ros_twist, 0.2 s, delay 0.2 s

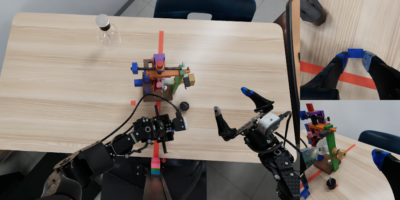R 277 -203 230, 81 59 0, 59 -81 -1, 92. L 202 -58 25, 13 -49 -86, -97 -24 -1, 23. Camera 143 19 762, 22 1 -98, 6 -100 0

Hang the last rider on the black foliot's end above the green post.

right_twist: {linear: {x: 0.000, y: 0.000, z: 0.000}, angular: {x: 0.00, y: 0.00, z: 0.00}}
right_gripper: {position: 0.092}
left_twist: {linear: {x: -0.006, y: 0.013, z: 0.112}, angular: {x: -0.02, y: -0.01, z: -0.01}}
left_gripper: {position: 0.000}
